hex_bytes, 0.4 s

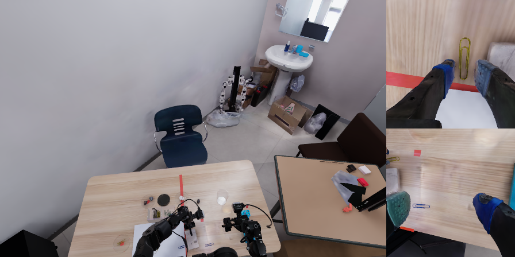R 159 1095 327, -33 84 43, 94 26 22, 60. L -54 1258 357, 15 99 1, 27 -3 -96, 19. Camera 1281, -2 74 67, 100 3 0

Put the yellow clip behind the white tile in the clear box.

8008008008008008005DB7CC8158817F9802805CEC
